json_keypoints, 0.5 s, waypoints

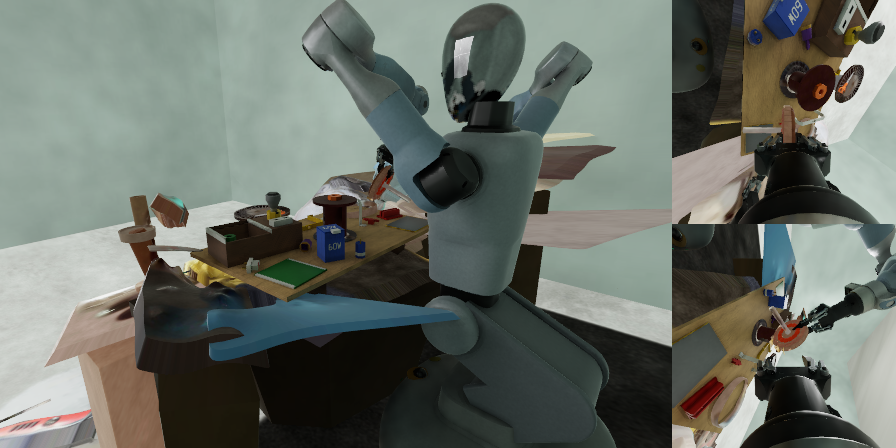R 358 -269 843, 59 77 -24, -4 32 95, 65. L 376 -140 835, 50 -36 -79, 86 21 46, 26. Camera -327 901 1052, 63 -72 -29, -75 -66 -1
{"right": {"points": [287.6, -361.4, 871.4, 360.0, -282.3, 802.9, 356.7, -255.2, 883.1]}, "left": {"points": [315.7, -97.3, 929.8, 396.1, -135.1, 846.0, 356.4, -144.6, 824.8]}}

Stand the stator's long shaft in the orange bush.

{"right": {"points": [287.7, -361.3, 872.1, 360.1, -282.4, 803.1, 356.8, -254.9, 883.8]}, "left": {"points": [374.1, -25.6, 941.0, 461.0, -91.4, 889.8, 449.8, -90.3, 873.3]}}
